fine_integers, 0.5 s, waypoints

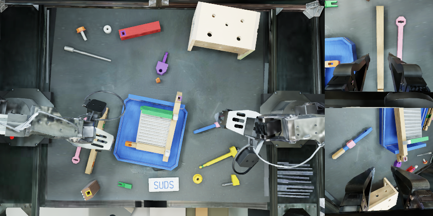R 4 -192 178, 8 43 -90, 15 89 43, 34. L -86 215 86, -24 7 -97, 25 97 1, 34. Camera -4 -1 859, 5 -2 -100, 1 -100 2
353,-19232,17806,2637,30057,6847,3384,-8594,21493,8552,-3600,-28693,-632,3424

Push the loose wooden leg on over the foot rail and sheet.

295,-21735,16109,-321,30567,6184,3418,-8481,21769,8395,-3592,-28684,-793,3486
